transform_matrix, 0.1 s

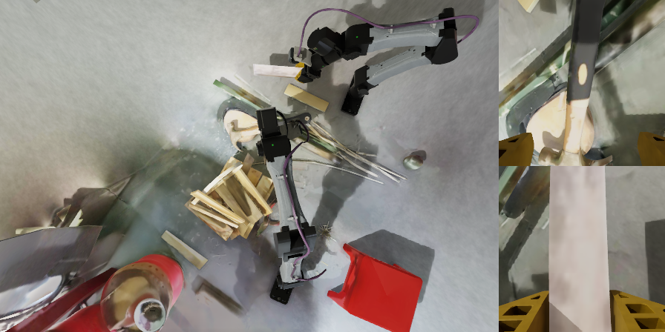R 259 -316 132, 54 18 -82, 33 -95 1, 35. L 259 -52 155, 6 -46 -88, -67 64 -38, 68. Camera 233 219 1007, 6 -15 -99, -92 -39 0
right matrix: 0.778 0.327 0.537 0.259 0.274 -0.945 0.178 -0.316 0.566 0.008 -0.825 0.132; gripper: 0.035
left matrix: -0.737 -0.673 0.060 0.259 -0.618 0.636 -0.463 -0.052 0.273 -0.378 -0.884 0.155; gripper: 0.068

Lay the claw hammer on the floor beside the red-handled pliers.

right matrix: 0.810 0.208 0.548 0.265 0.171 -0.978 0.118 -0.338 0.560 -0.002 -0.828 0.132; gripper: 0.000
left matrix: -0.804 -0.558 0.206 0.295 -0.591 0.710 -0.382 -0.063 0.067 -0.429 -0.901 0.103; gripper: 0.069
